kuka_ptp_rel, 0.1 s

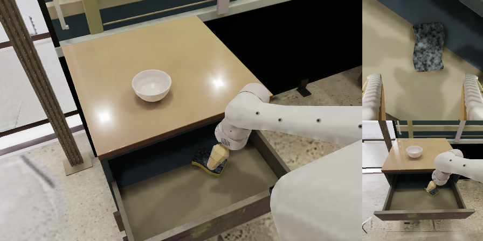R joints -4 25 32 86 -16 59 1, 597 -122 147, 23 8 -97, 52 -86 5, 115. Camera 124 230 939, 61 -28 -74, -42 -91 0

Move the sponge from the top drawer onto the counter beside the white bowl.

PTP_REL {A1 0.14, A2 0.37, A3 -0.08, A4 -0.01, A5 -0.23, A6 -0.29, A7 0.17}
GRIP(115.4)
